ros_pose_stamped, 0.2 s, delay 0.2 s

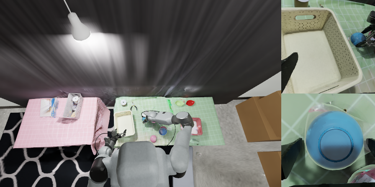R 427 -69 10, 15 17 -97, 77 -64 0, 91. L 289 176 213, 69 -35 -63, -15 -93 35, 100. Camera 64 -20 1560, 41 0 -91, -3 -100 -1
right_pose: {position: {x: 0.4267, y: -0.0688, z: 0.0097}, orientation: {x: -0.899, y: -0.422, z: -0.104, w: 0.046}}
right_gripper: {position: 0.0909}
left_pose: {position: {x: 0.2890, y: 0.1765, z: 0.2127}, orientation: {x: 0.903, y: 0.000, z: 0.384, w: 0.192}}
left_gripper: {position: 0.1004}

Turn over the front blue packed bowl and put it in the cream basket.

right_pose: {position: {x: 0.4252, y: -0.0688, z: 0.0138}, orientation: {x: -0.900, y: -0.421, z: -0.102, w: 0.048}}
right_gripper: {position: 0.0600}
left_pose: {position: {x: 0.2916, y: 0.1570, z: 0.2164}, orientation: {x: 0.891, y: 0.048, z: 0.318, w: 0.319}}
